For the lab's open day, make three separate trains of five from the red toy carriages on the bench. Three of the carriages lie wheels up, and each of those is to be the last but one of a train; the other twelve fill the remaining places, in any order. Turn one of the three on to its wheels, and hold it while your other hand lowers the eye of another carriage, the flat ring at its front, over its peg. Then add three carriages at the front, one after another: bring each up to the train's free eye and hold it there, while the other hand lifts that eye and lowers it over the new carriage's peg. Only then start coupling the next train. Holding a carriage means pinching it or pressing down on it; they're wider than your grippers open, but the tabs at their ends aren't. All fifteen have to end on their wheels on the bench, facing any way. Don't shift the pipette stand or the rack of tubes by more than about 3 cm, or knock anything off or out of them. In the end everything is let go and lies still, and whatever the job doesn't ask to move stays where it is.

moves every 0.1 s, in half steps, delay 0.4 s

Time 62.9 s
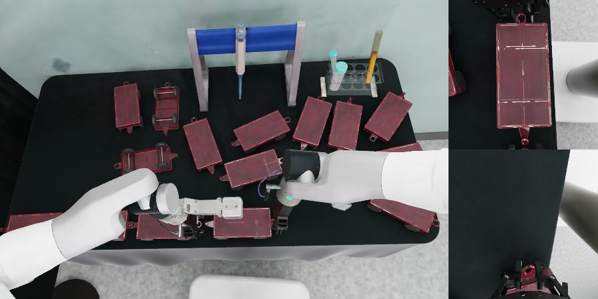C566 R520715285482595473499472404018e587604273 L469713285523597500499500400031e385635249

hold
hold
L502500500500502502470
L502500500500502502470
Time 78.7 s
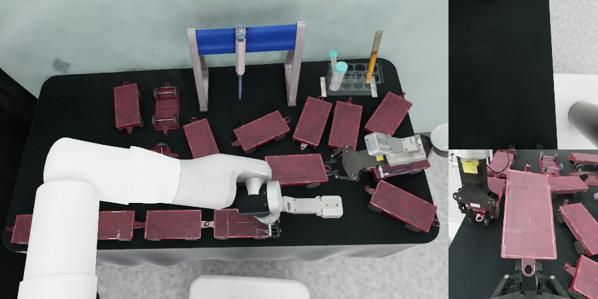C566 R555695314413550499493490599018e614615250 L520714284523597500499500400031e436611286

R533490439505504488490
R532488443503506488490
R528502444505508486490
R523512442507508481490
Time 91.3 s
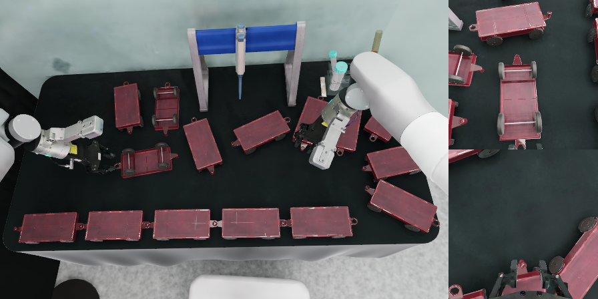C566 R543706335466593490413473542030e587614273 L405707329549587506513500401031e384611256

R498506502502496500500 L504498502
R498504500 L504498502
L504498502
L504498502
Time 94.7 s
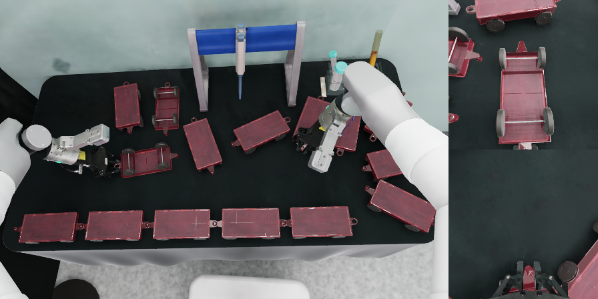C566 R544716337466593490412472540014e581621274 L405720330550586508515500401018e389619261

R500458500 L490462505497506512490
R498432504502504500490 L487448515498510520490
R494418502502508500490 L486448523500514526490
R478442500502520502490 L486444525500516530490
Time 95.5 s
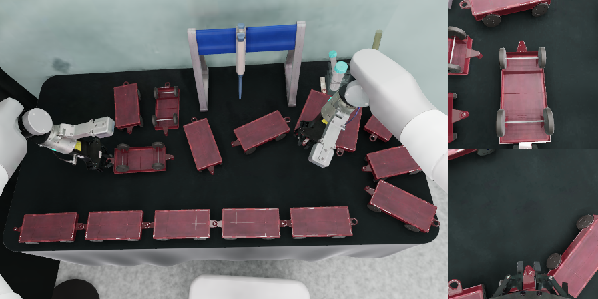C566 R542704337466594492415473544014e587613273 L402711333534594502507500400018e389611262

R459494487500534502490 L486444525505520534490
R459494489500534502490e515506491 L486446525505520534490
R459494487500534502490e513510491 L486448525505518532490
R459496485500534502490 L486452525507518532490
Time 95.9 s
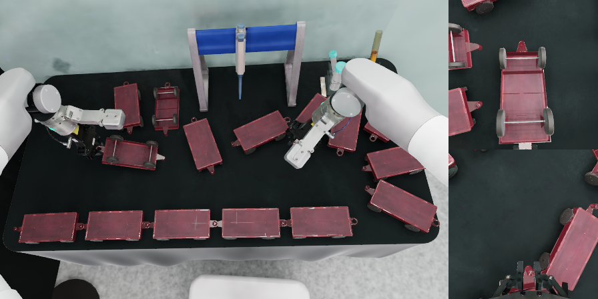C566 R535702335466594501428473564014e592609270 L398700337510600499494500400018e392602265

R461498485500534502490 L484454525509518533490e506484502
R465498489500534502490 L486458525509518533490e502488500
R467498489500534502490 L490464523508518529490
R469498490500534500490 L486466523510518531490
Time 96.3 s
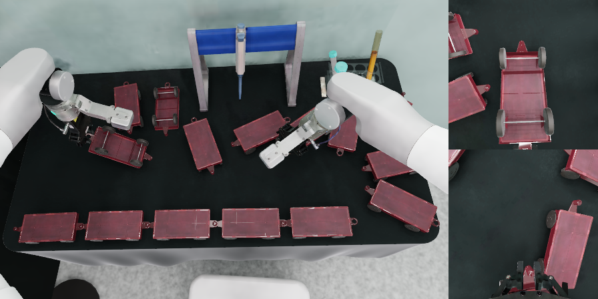C566 R527702333467594510448473581014e595610269 L394690342485599503480500402018e395595267

R471498490500532500490 L486468523512518531490
R473498490500532502490 L486472521512518531490
R475498490500534502490 L486474521512518531490e496502496
R481510491500522502490 L484478521514518531490e492512497
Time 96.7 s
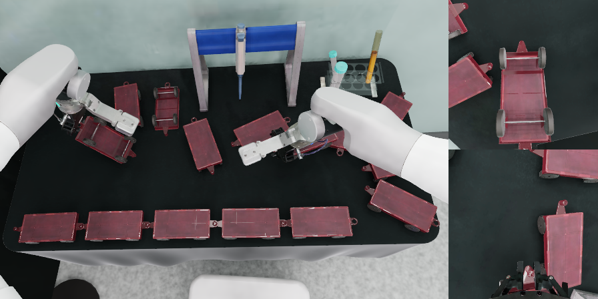C566 R521702332471594519471472592014e595611269 L389682348462592513467500405018e396592267

R485522493498510502490 L485488519514516527490
R496532496498510500490 L483492517514516527490
R494530500500510500490 L483492519516516529490
R494526498500506500490 L483494519518516529490e488528497
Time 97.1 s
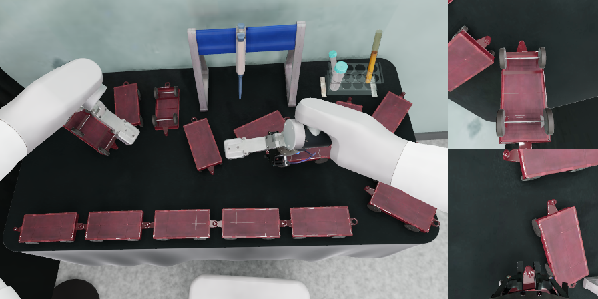C566 R517702330476594526493472596014e593614269 L386675353444578529454500411018e397590267

R496522498 L483500519518518529490e484538495
R500516500 L481512512516514521490
R500514500 L485510509514512519490
R500510502 L485506507511508517490
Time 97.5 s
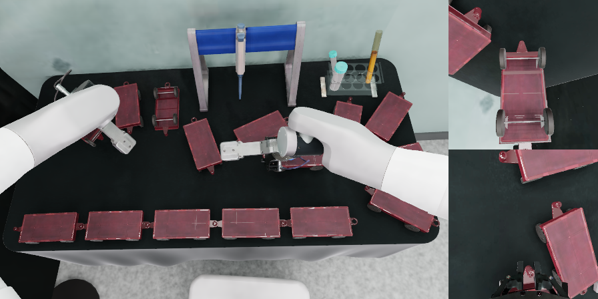C566 R516708330477594527499473596014e591618270 L382672359434560546443501418018e396591267

R500506500 L492508503505504510490e487532493
R500504502 L494506506505504508490e483538489
R500506502 L484510505509504507490
R500508502 L482510505511506511490
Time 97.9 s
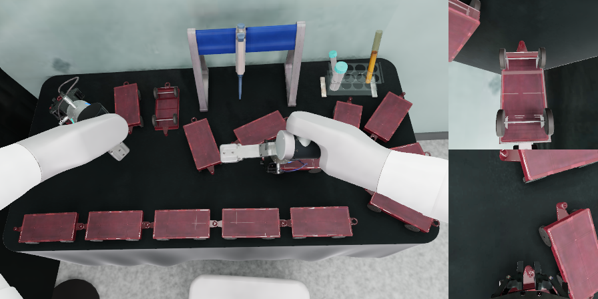C566 R515711330477594527500473596014e591620270 L379672362432542559435501424018e394597267

R500510500 L485508507511506513490
R500506500 L488506503507502508490e494526494
L496504500e491520493
L492504497
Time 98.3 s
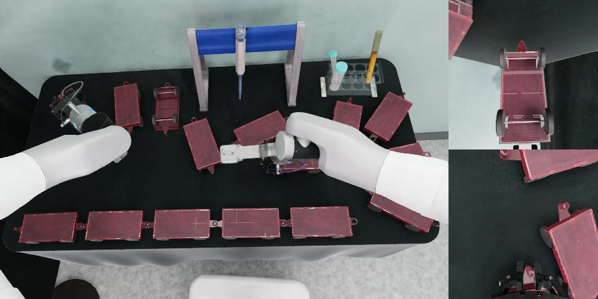C566 R515712330477594527500473596014e590621270 L379672365432534565431501428018e393602266

L492500497
L492498499
L494500498
L496498498
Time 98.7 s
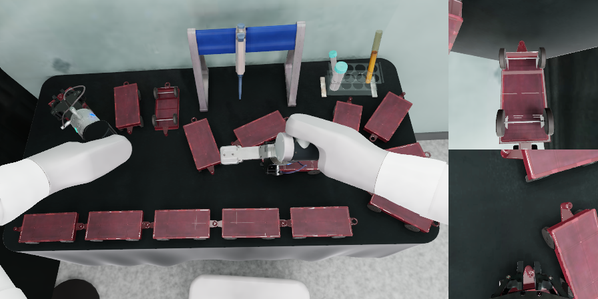C566 R515713330477594527500473596014e590622270 L378673365433528569429501430018e392606266

hold
hold
R500506500 L515512487502504504490
R500512500 L530524472504508506490
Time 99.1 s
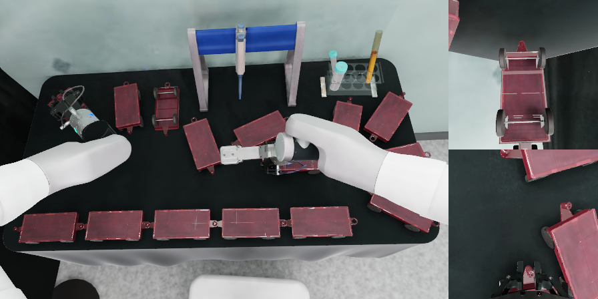C566 R515713330477594527500473596014e590622270 L377673365432528568429501429018e392606266

R500514500 L539536459492506495490
R502514498 L541532459483502483490
R502508498 L535524461480500479490e474498472
L535526461478502480490e476500474
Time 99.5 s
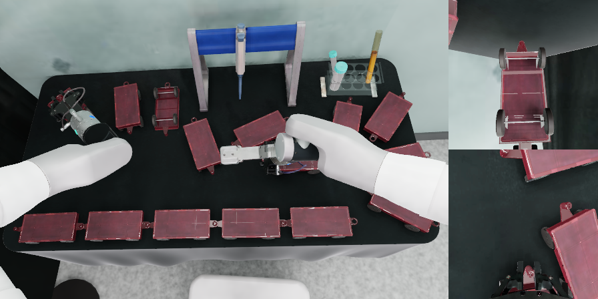C566 R515714330477594527500472596014e590622270 L378674364433525569428501430018e391606265

L533530461478500480490
L533532463476500480490
L529532466478500480490
L527532466478500482490
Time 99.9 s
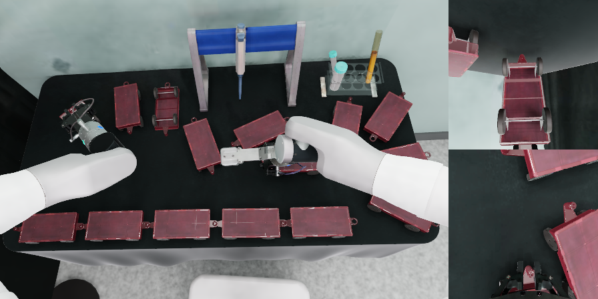C566 R515715330477594527500472596014e590623270 L386679357437539568427501432018e389605262

L528534468478500482490
L526534470478500480490
L524534472480500479490
L524534472480500481490
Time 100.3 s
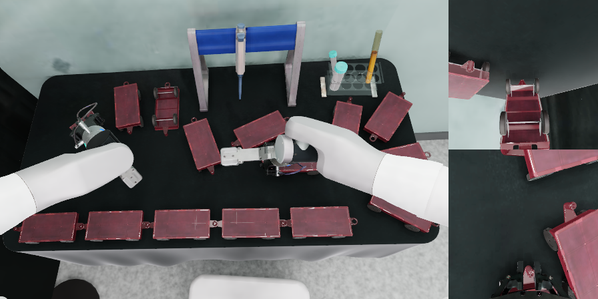C566 R515715330477594527500472596014e590623270 L392684350444557560427500432018e386604259

L522534472478500482490e500492500
L520532474478500482490e502490502
L516528479480500481490
L518530478478500482490
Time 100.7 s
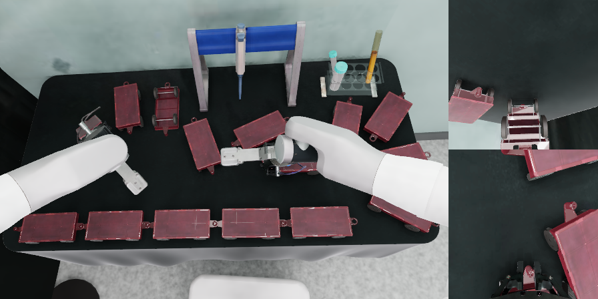C566 R516715330477594527500472596014e590623270 L397691344453572551427501432018e384604257

L515530481478498482490
L515532483480498481490
L513534483480500481490
L513536483478500482490
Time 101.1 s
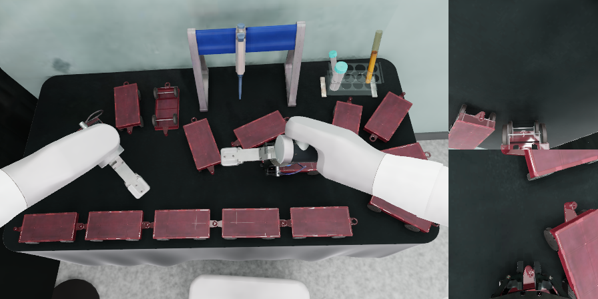C566 R516716330477594527500472596014e590623270 L402697340464584540427500432018e384603257

L511536487480500481490
L507534489483500485490
L507530491487500489490
L506526494491500493490
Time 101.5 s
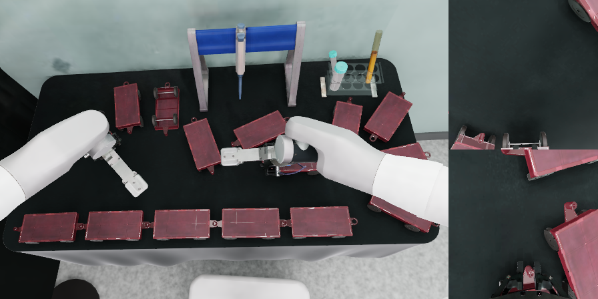C566 R516716330477594527500472596014e590623270 L405703336476593527427501432018e385604258

L504522494494500496490
L504520494496500496490
L506520494
L506520494496500496490
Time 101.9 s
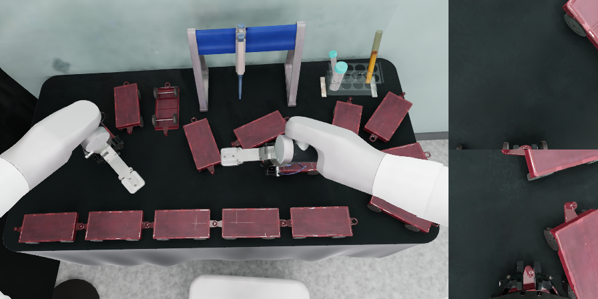C566 R516716330477594527500472596014e590623270 L406708335485597517427501432018e387606260

L506520494494500496490
L506514494
L504508496
L504504496
